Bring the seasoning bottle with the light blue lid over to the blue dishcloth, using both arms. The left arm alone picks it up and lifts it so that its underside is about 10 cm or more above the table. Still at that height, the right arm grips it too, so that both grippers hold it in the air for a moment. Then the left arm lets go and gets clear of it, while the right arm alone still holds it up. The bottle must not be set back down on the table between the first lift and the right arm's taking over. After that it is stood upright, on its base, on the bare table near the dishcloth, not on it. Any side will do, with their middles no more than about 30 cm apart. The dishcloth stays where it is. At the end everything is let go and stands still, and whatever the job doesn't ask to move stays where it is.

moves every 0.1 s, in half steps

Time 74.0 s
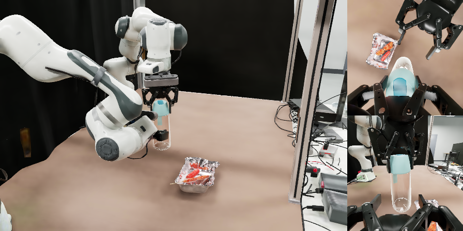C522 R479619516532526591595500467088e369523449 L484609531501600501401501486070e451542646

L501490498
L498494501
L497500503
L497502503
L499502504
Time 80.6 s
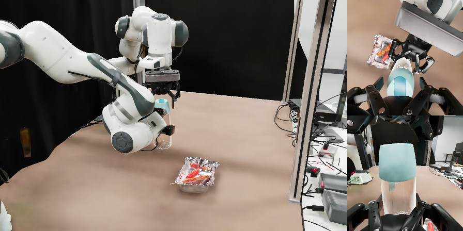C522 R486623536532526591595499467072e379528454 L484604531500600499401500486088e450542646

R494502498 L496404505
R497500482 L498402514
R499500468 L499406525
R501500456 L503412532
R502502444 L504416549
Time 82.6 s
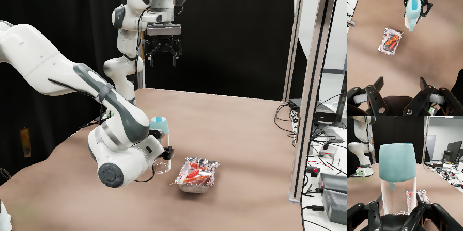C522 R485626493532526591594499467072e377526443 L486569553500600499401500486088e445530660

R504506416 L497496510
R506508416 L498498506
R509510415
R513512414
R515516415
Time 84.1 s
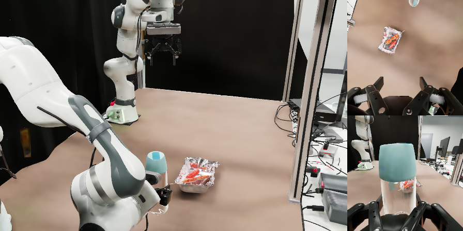C522 R485640454533526591594501465072e389535430 L486568554500600500401500486088e444529661

R516596467501494498490
R516596475499494496490
R514590481499494496490
R515574486501496496490
R516562488
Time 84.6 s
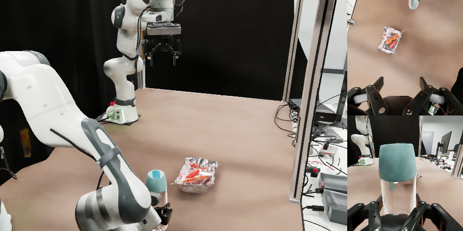C522 R484654451532527591594502466072e397542426 L486569554500600500401500486088e444529661

R516552490
R517544491502498494490
R517538491502498494490
R517534493502498494490
R517532493504500495490
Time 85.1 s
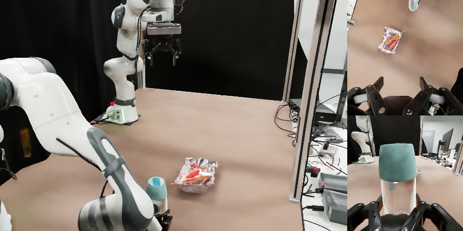C522 R484660451531528591594502467072e400546425 L486568554500600500401500486088e444529661

R517534493
R517534493504500495490
R517532493504500495490
R519524493504500495490
R519518493504500495490
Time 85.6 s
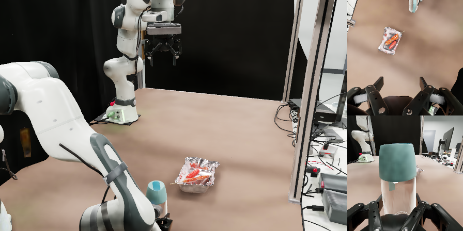C522 R484663450531528591595502468072e402548425 L486568554500600500401500486088e444529661

R519514493504500495490
R516514494502502494490
R516514494
R514514494e508518481
R512514495e507516483
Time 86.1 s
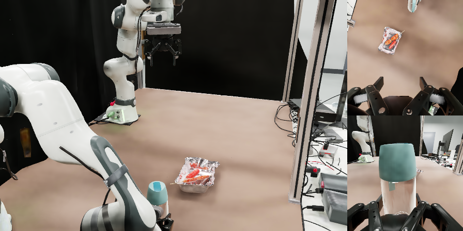C522 R485663450531526592595501468072e402549423 L486568554499600500401499486088e444529661

R509514497
R507514498498500499516
R507512498496500499516
R506512500496500499516
R502514499496500501511
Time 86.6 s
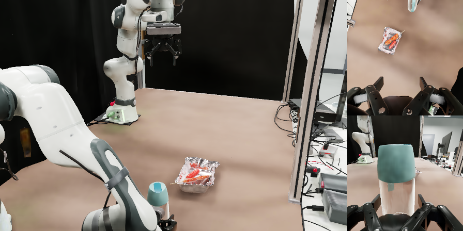C522 R487663450532524592595500468086e403550422 L486568554499600500401499486088e444529661

R498514499
R497514497
R498510499
R498504499
hold
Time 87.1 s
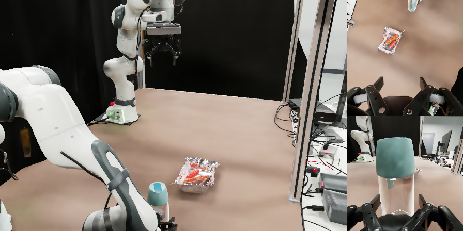C522 R487665449532525591594500467087e403551422 L486568554499600500401499486088e444529661

hold
hold
hold
R497498503
R497498503
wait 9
R496500499
hold
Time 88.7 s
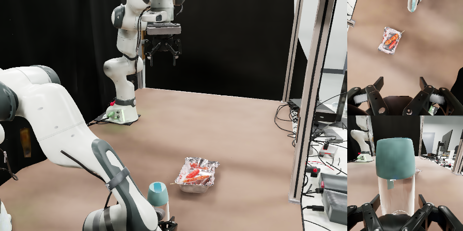C522 R487665450532526591594500467087e403551422 L486568554499600500401499486088e444529661

hold
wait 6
R493486483
R487474467
R476448434
R466424413
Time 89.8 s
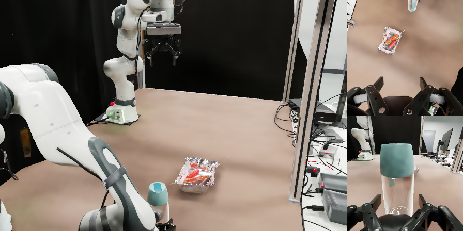C522 R485663444531529591595499468087e401549421 L486568554499600500401499486088e444529661

R458408398506500500500
R455400393508500500500
R460414411508500500500
R467430430508500500500
R480456463506498500500
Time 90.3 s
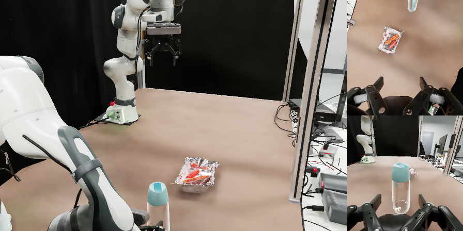C522 R478648426533528590594499466087e393543417 L486568554499600500401499486088e444529661

R491476487506498500500
R498488501506498502500e494504486
R498492506508496502500e498506485
R498492506508498500500
R500492500506498500500
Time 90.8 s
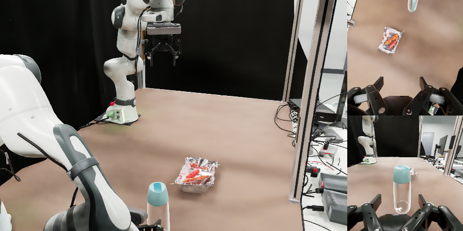C522 R477647425532528591594499467087e392542417 L486568554499600500401499486088e444529661

R501494498
R501494498
R502496499
hold
R504502499
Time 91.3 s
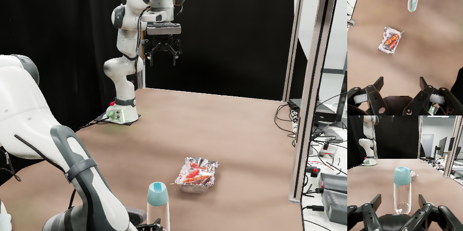C522 R477645425532526591594500467087e391542415 L486568554499600500401499486088e444529661

R502504499
R502506499
R502506499
R501506498
hold
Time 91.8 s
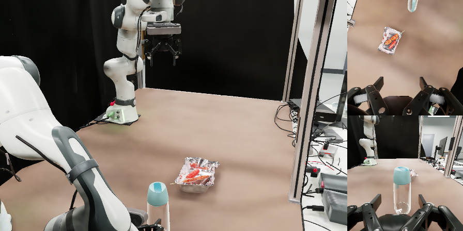C522 R477646425531526591595500468087e392543415 L486568554499600500401499486088e444529661

hold
hold
hold
hold
hold
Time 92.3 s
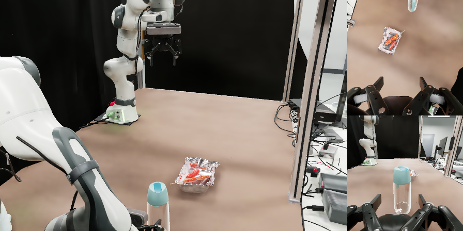C522 R477646425531526592595500468087e392543415 L486568554499600500401499486088e444529661

hold
hold
hold
hold
hold
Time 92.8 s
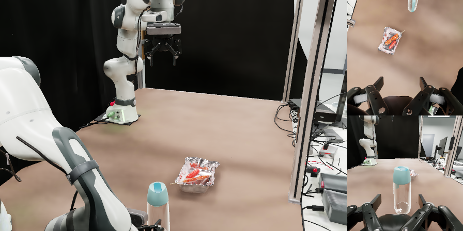C522 R477646425531526591595500468087e392543415 L486568554499600500401499486088e444529661

hold
hold
hold
hold
hold
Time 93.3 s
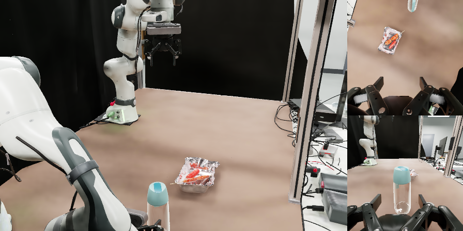C522 R477646425531526591595500468087e392543415 L486568554499600500401499486088e444529661

done
